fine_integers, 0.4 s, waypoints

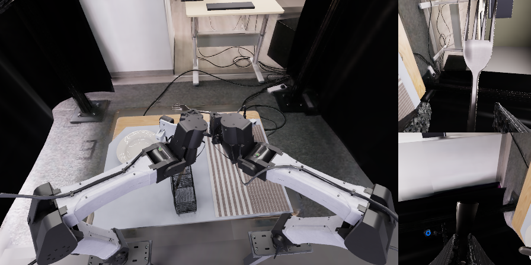R 340 -69 329, 95 23 -22, -23 5 -97, 9. L 334 0 329, 96 -14 -26, 24 -12 96, 53. Camera -125 11 815, 63 -4 -78, -8 -100 -1
33986,-6869,32887,-14089,12389,-8716,946,33432,30,32914,15403,12193,10310,5278

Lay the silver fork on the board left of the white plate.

34025,-6831,32813,-14113,12398,-8718,0,36301,-319,33334,15546,11444,10364,5378
